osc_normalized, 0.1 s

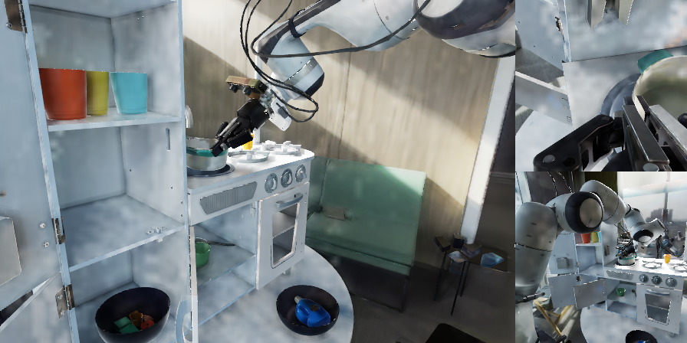R 689 42 509, 13 77 -63, 99 -12 6, 7. Camera 46 472 672, 72 -64 -27, -66 -75 4

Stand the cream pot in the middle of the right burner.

[0.000, 0.000, 0.000, 0.000, -0.005, -0.002, 1.00]
